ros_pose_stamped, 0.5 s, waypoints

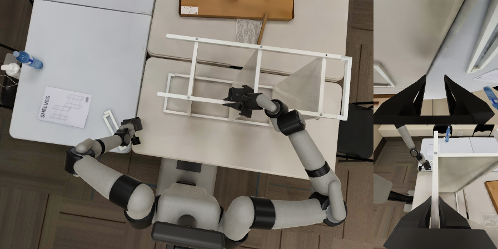R 398 -80 509, -2 74 -67, 100 2 0, 15. L 305 360 77, 38 19 -90, -36 93 5, 40. Camera 227 38 1309, 8 2 -100, 15 -99 0
right_pose: {position: {x: 0.3975, y: -0.0795, z: 0.5086}, orientation: {x: -0.639, y: -0.654, z: -0.283, w: 0.290}}
right_gripper: {position: 0.0147}
left_pose: {position: {x: 0.3047, y: 0.3596, z: 0.0769}, orientation: {x: -0.172, y: 0.961, z: 0.062, w: 0.210}}
left_gripper: {position: 0.0401}

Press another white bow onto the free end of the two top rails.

right_gripper: {position: 0.0000}
left_pose: {position: {x: 0.1927, y: 0.4651, z: 0.0838}, orientation: {x: -0.326, y: 0.934, z: 0.048, w: 0.134}}
left_gripper: {position: 0.0402}
